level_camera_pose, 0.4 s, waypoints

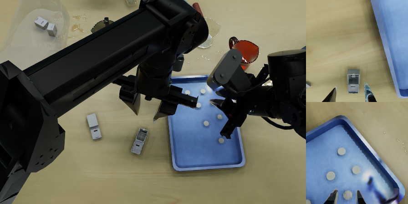R 161 674 302, -56 73 38, 57 1 82, 20. L 13 658 258, -9 96 -25, 95 1 -30, 32. Camera 711, 4 92 40, 100 -4 0
R540669326444573538557501582020 L503665314491596475595501470032

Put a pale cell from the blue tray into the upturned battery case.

R541675325444573538557501582020 L503673310486592463594501467032
